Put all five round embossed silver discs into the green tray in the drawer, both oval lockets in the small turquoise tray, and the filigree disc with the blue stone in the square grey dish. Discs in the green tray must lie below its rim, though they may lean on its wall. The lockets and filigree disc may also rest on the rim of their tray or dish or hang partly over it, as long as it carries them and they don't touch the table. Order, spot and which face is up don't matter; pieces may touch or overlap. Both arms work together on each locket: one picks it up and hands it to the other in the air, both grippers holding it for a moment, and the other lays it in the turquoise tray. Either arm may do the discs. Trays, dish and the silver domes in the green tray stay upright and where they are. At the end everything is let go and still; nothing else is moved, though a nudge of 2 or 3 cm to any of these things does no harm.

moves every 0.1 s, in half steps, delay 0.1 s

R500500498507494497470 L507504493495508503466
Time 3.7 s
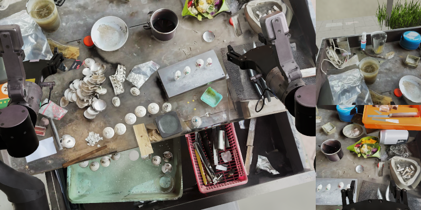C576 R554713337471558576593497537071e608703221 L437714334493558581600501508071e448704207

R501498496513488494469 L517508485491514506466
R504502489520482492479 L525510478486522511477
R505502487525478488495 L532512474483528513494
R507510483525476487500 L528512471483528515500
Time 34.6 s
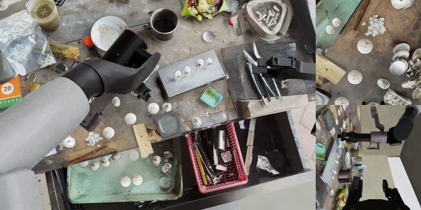C576 R559708321401500511500400500041e635679243 L490745319500600500420500560030e453637264

hold
L500502498500500500470
L500502498500500500470
L500500498500500500478
L500500498500500500478
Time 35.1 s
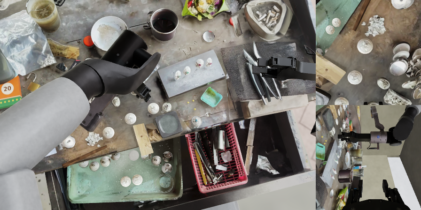C576 R559708321401500511500400500041e635679243 L490745319500600500420500560023e453636264

L500500498500500500478
L500482500
L500464500
L497452504
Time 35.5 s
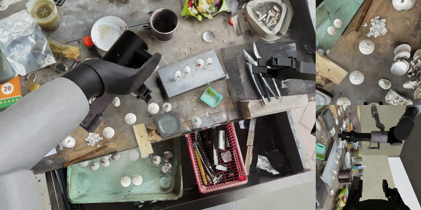C576 R559708321401500511500400500041e635679243 L491742318500600499420501560023e452635264

L497450504
L497470504
L499488506
L498496502
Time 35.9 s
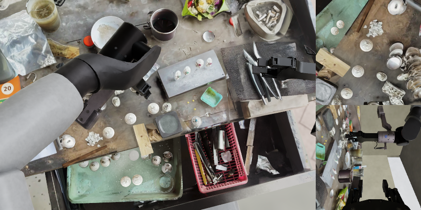C576 R559708321401500511500400500041e635679243 L490736318500600500420500560023e451631263

hold
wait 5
L502496500498490500490
L502492498496480499490
L504488499496472499490
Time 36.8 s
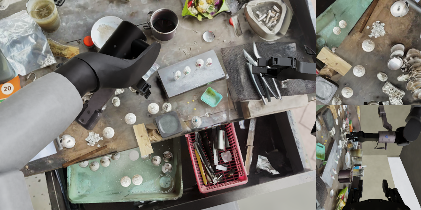C576 R559708321401500511500400500041e635678243 L490735318500600498416501554023e451630264

Re514474513 L507486497494466501490
Re517466518 L502484500494464501490
R501504496 L499484504496464501490
L499484504495464503490
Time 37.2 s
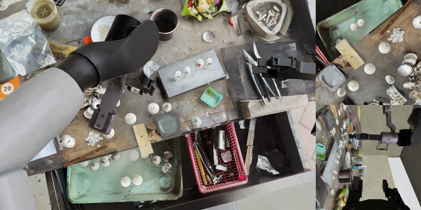C576 R559708321401500511500400500041e637675244 L492732317503600493404505529023e453628264

L502484502493466503490
Re511472516 L500484502493466503490e496506499
Re513468519 L499484504495464503490e484514499
L508488500494462497490
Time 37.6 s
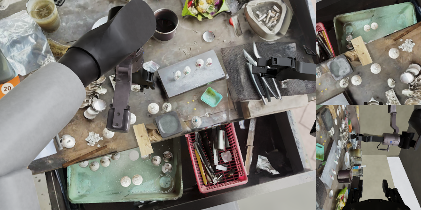C576 R559708321401500511500400500041e638674245 L492728316504599488400504503023e454627264

L507486497494462499490
R473498495500496500500 L500486500494462501490
R443498487500492500500 L498484500494464501490e484508497
R428496482500488502500e489498526 L498488500494468501490e484510497
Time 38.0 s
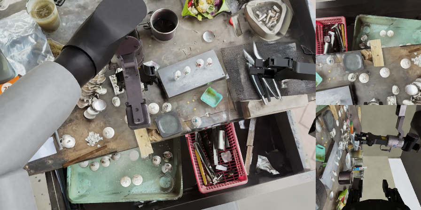C576 R554708320400501508499400500041e637673247 L493725316507599485403504475023e453627264

R427498480500488502500e488496530 L507492497494472497490
R428500482500488498500 L504492499496476499490
R457498490500494500500 L500494500498486500490
R456496487500494502500 L502494498498486500490
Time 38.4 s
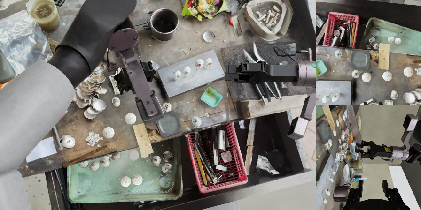C576 R541707317400500501500400500041e634675251 L494723315512598483409504460023e451627263

R442502485500490500500 L503492496496478501490
R427498480500488502500e477504532 L503490496496474501490
R455498489500494502500e491490527 L502494500498486500490
R458500488500492500500 L502494498496486499490
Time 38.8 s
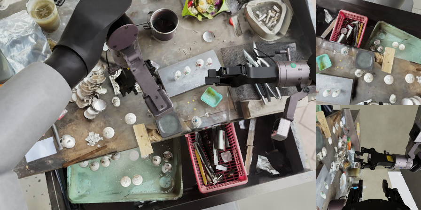C576 R529707314400500495500400500041e630677255 L495722314514597482415503447023e450626263

R444500485498490500500 L504492499496478499490
R428498482498490500500 L502492498496474501490
R455500489 L500494498498486502490
R458500488500494500500e484492528 L502494498495486493490
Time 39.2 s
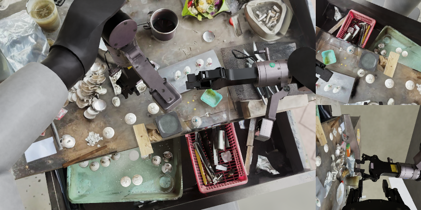C576 R518707311401500489500400500041e625679259 L496720314516597482423501436023e448626262

R446502485500492500500e477492534 L505490497492476486490
R460502488500492500500 L500496498496482491490e491492496
R486504497 L503496496493486484490e487498495
R502506502 L503492496490484476490
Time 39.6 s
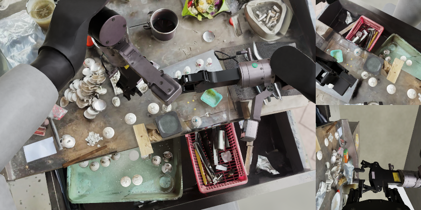C576 R511706309401500484501400499041e622679262 L498718313529593479432505427023e444627261

R502504500 L500494498490480469490
R502504500 L503494496490478469490
R502506498e508480512 L505494497490478469490
R502504500e510478512 L505492497490480469490
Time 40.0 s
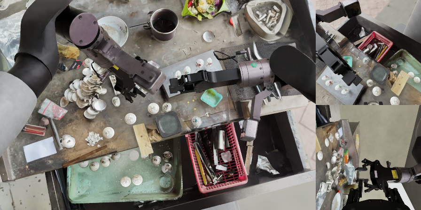C576 R511707309401499484501400500041e622678263 L499716312552583479446512417023e438630258

R504504501 L505494495490480469490e470520484
L503494496490478469490e470520484
L499496494489480471490
L503496493490480469490
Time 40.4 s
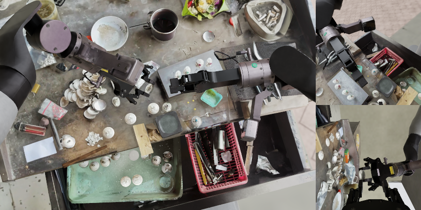C576 R511707309401500484500400500041e623676264 L500714311572567482462516409023e431635254

L507494493490480468490
Re504486509 L505496493488480469490
Re504484509 L505496493488480469490
L505496493490480469490
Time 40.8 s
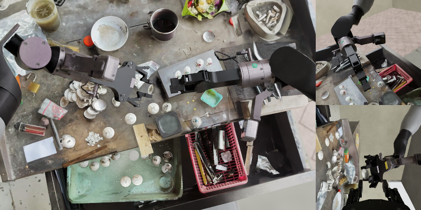C576 R511707309401500484500400500041e623675265 L502711310588547490480516403023e426642250

L506496491488480469490
L506494491488480469490
L505496493490480469490
L505496493490480469490
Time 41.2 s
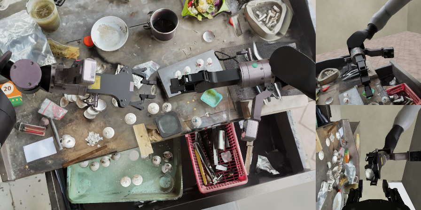C576 R511707309401500484500400500041e623675265 L503709310597525500497511401023e421650245

L508496491488480469490
L508496491488480469490
Re502488509 L506498491489484473490
Re502486509 L503500493492488480490
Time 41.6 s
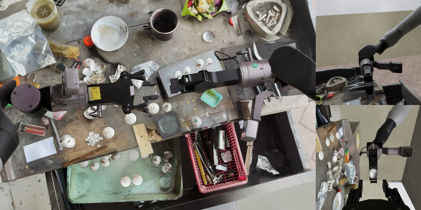C576 R511707309401499485501400500041e623674266 L504707308599504513513503401023e419656240

L503500496496494489490
hold
hold
hold
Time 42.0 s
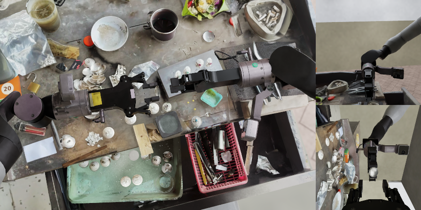C576 R511707309401500484500400500041e623673267 L505707308599500515515500401023e419658239

hold
hold
hold
hold
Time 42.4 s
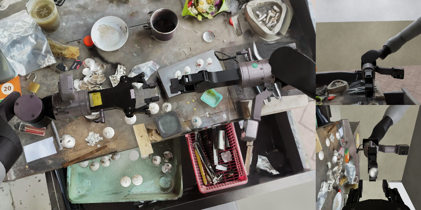C576 R511707309401500484500400500041e623673267 L505707308599500515515500401023e419659239

R487498493
R476496487
R475496483
R484498487
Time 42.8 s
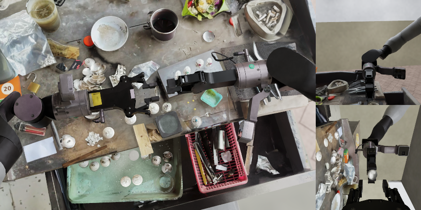C576 R508706308401500485500400499041e623673267 L505707308599500515515500401023e419659239

R485502491
R485504493
R483502491
R483502493
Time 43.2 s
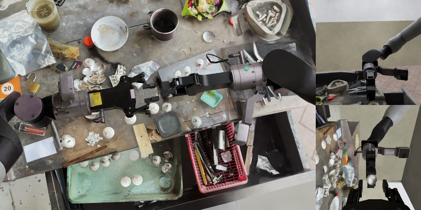C576 R506706307401500485500400499041e622674267 L505707308599500515515500401023e419659239

R483502493
R483502493
R489502494
R495502495
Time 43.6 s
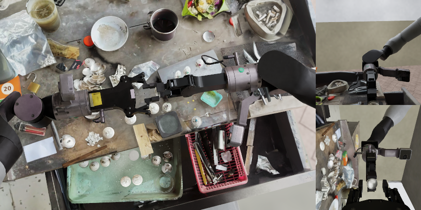C576 R503706306401500485500400499041e621674267 L505707308599500515515500401023e419659239

R496502497
R496502497
hold
hold
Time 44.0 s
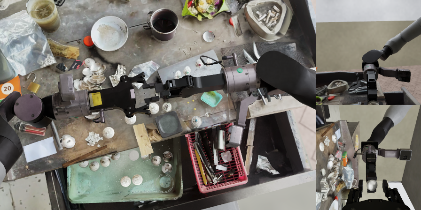C576 R503706306401500484500400500041e621674267 L505707308599500515515500401023e419659239

hold
R500500500500500500460
R500500500500500500460
R500500500500500500472
R500500500500500500483
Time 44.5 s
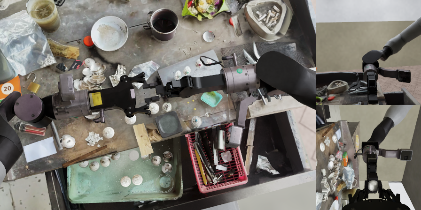C576 R503706306401500484500400500018e621674267 L505707308599500515515500401023e419659239

R500500500500500500483
R500500500500500500483
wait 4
L498502500500500500514
L498502500500500500514
L500500500500498500512
hold
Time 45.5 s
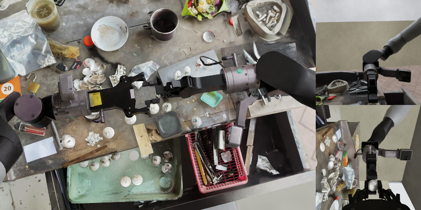C576 R503706306401500484500400500018e621674267 L505707308599500516516500401036e419659239

hold
hold
hold
R524504505501500496490 L476506495499500504500
R547508509499500494490 L455510489498502508500
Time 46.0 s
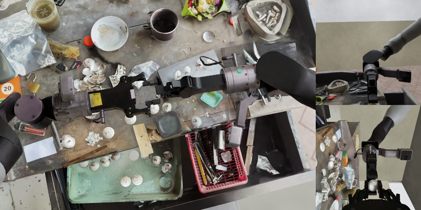C576 R504706305401500484500400500018e623673267 L504707307599500515515500401036e418657238

R547514511502502480490 L457516490498502520500
R535516511506502467490 L471518492498500532500
R527510507507500465490 L479514492499502535500
R527512509507500465490 L480516490499504535500
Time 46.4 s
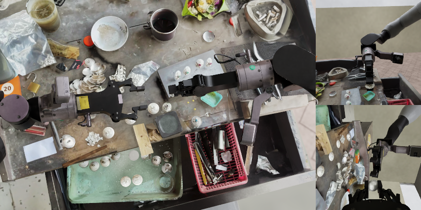C576 R512710307403520485480402498018e628668266 L496712305597520514514502401036e414651236

R527516507507500465490 L482518490497502536500
R527514509507502465490 L482518490497502536500
R527514509507502465490 L482518488499504535500e488470488
R527514509507500465490 L482518488499504535500e490474488
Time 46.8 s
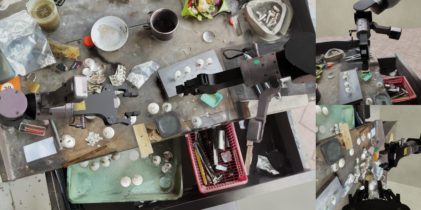C576 R517714308412546487454411495018e631661267 L492718302588546510510503401036e411642234

R526516511506500467490 L483514493497502534500
R524514511506500467490 L483516493497502534500
R526514511507502465490 L482520488499504535500
R524514511507502465490 L484520487499504536500
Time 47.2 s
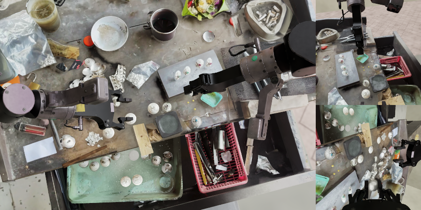C576 R522719310427567489433426493018e631657270 L487722300573567508508504400036e411635234

R524514511507500465490 L486518489499504536500
R523514508507500465490 L486518489497504534500
R520512510506500467490 L484520487497504534500e511482514
R521514508506500467490 L484522487499506536500e513486517
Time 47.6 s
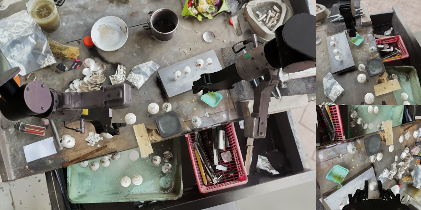C576 R528723311447585492416447491018e628654273 L483727298553585505505503400036e413630236

R521514508507500465490 L488518489499504535500
R521514508505500464490 L488518489499504535500
R520512510504500466490 L484520489497506536500
R520512510506500469490 L486520489498506532500
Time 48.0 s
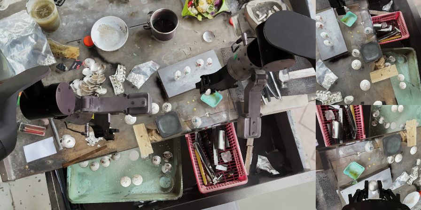C576 R533726312471596496405471490018e622652278 L478731295529596503502502400036e416627240

R513508507504500480490 L493512493500504520500e515502517
R509506506503500484490 L493510493499502518500e512506512
R515508507504500480490e475468522 L496512491499502518500
R511508506503500482490e473460525 L497512493499504518500
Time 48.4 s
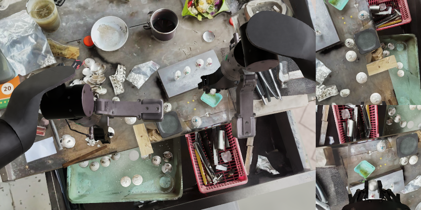C576 R536729312485599497402485489018e617650282 L476734294514599502500502400036e420626244

R512504511503500482490 L495510493499502516500
R513504509503500484490 L493508495499502516500
R511506506503500484490 L493510497499502516500
R511506506503502486490e474464517 L494508497500502512500e510510512
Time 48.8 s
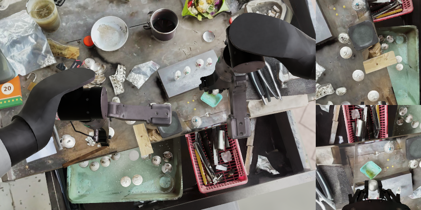C576 R539730314497600499401497489018e613645286 L475736293503600500499500400036e424625248

R503502505501502494490e483464513 L496504499501502506500e501510504
R506494511 L502502498
R503496507
hold
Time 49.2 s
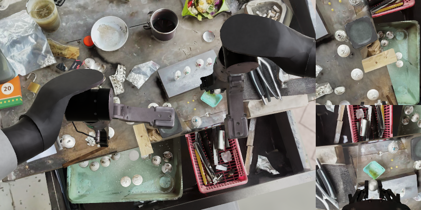C576 R539731314500600499401500489018e610642287 L474736293500600500498500400036e425626249

hold
R498516502 L500516498
R494532499 L500528498
R493536493 L498530498
R497522493e484480509 L500518498
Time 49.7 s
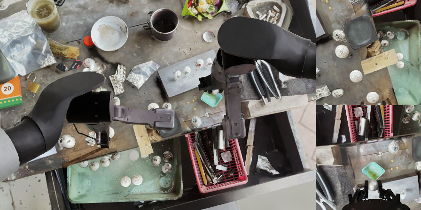C576 R538735314499600500401499490018e609642288 L474740292500600500498500400036e425628249

R498518498e484472509 L500514500
R503514507 L500514502
R500516502 L500516500
R498516500 L500514500e498520500
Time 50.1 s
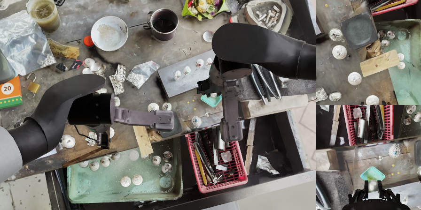C576 R538738314499600500401499490018e606640289 L474743292500600500498500400036e425630250

R500516498e487490506 L500514500e496520499
R500516498e487486506 L500512500
R501512504 L500512502
R500506502 L499506504
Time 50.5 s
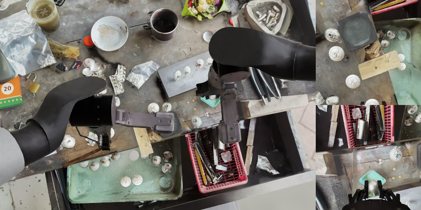C576 R538741313500600499401499490018e605640289 L474745292500600500498500400036e425633250

hold
hold
hold
R500502500500500498523 L502500502500500500464
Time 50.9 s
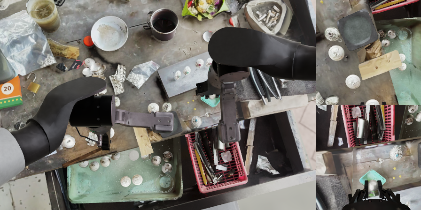C576 R538741314500600500401500490018e604640290 L474745292500600500498500400036e425633250

R500502500500500498523 L502500502500500500464
R500502500500500500519 L500500500500500500474
R502502500500500500505 L500500500500500500474
L500500500500500500474
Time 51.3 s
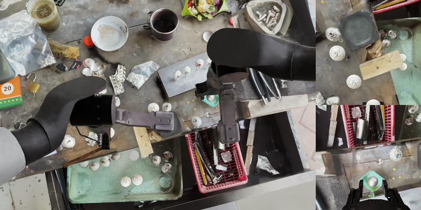C576 R537742313500600500401500490040e604639290 L474745292500600500498500400028e425633250

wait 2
R502480500 L500480500
R500460500 L500462500
R497446504 L500450502
R495444505 L498450502
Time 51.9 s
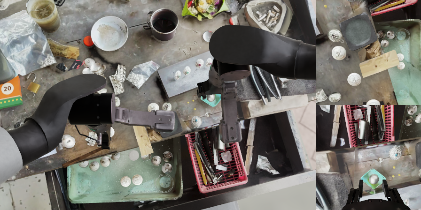C576 R538736313501600499400500490040e605637289 L474740292500600500498500400028e424630249

R497466504e500468500 L498470502
R495486503e496478501 L498488502
R500496502
R496498501
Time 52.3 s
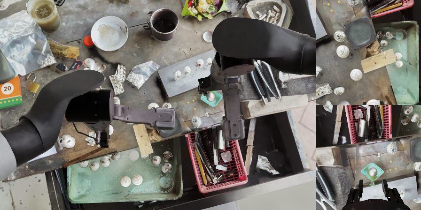C576 R538732313500600500401500490040e607633289 L474736292500600500498500400028e424627248

R496498499
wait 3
R504494501500500510500 L500500492500510500490
R507488503500502522500 L501500484502520502490
R517480507500504531500 L499502473503530505490
R517476505501506535500 L500502467503536505490
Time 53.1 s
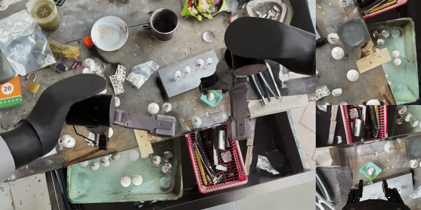C576 R538730314486599500401486490040e615634285 L474736289498600502485502401028e423625247

R521476506501506537500 L501500465501538504490
R521478506499506538500 L501500465501538504490e488496488
R524482505499506536500 L499500465504538503490e483502484
R524482505499506536500 L503502462502536500490
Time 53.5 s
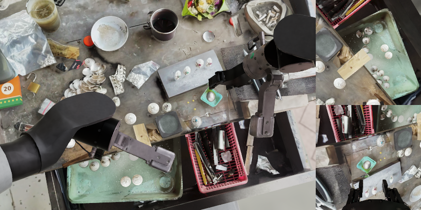C576 R541725315459591501409459493040e629635275 L474735283497600506458504409028e422622246

R524482505499506536500 L501500464501536504490
R525484507499506536500 L500500467503538505490
R527486507499506536500 L503500466503538505490e484506487
R529486508499506535500 L503500464501538504490e479514484
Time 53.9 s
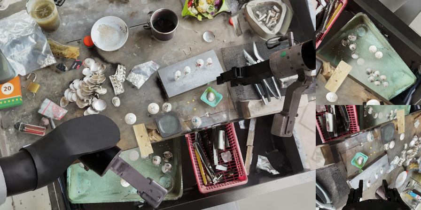C576 R544720316435576503424435495040e638638265 L474735277494599510434504425028e421621244

R529488508497506534500 L505504462500536502490
R529488508497506536500 L503504466502538502490
R529490508499506536500 L500506469504538503490
R529490508499506535500 L499508471503536505490e481520484
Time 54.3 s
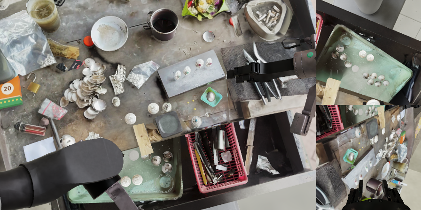C576 R548716318417555505445417497040e642640260 L475736270496599513416503446028e418622241

R529490506497506534500 L499510473501536504490e477532483
R529492506497506534500 L506514471500536502490
R529496506498506530500 L503538472500524502490
R524498505499504528500 L502562470498512502490e491562502
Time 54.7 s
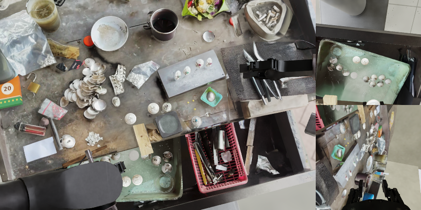C576 R553711320405531508469405499040e642642259 L475739266496599516406502467028e416627239

R518500501498502522500 L499558473498506502490e485570493
R516502501497502518500 L502560480
R514496503498504520500 L502568492
R516498503500504522500 L501578494e504572501
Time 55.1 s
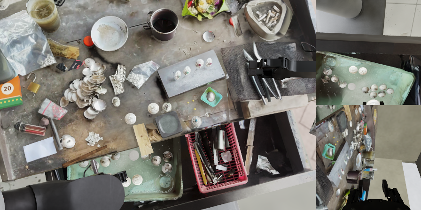C576 R556709321401514510486401499040e641646261 L475752264496599516405502469028e415637240

R512504500500500512500 L499552494e494562487
R508506500498500508500e496520497 L500552490
R508498502498502512500e499522496 L500560498
R508500500498502512500 L501562496
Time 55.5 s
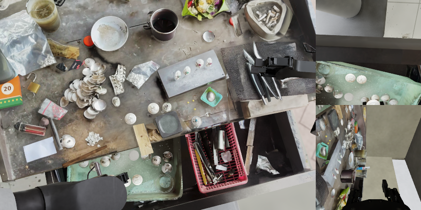C576 R558708321401504511496400499040e639649262 L475763263496599516405501469028e416648240

R506502499498500508500 L501552496e502550488
R504502501 L501532496e496542481
L500526492
L500526498
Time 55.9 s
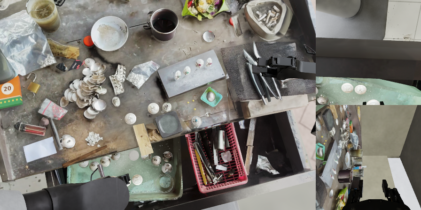C576 R559708321401500511500400500040e639651262 L475770263496599516405501469028e417655239

L502526498
L502522498e500524490
L500518498e498524487
Re504510491 L499518496
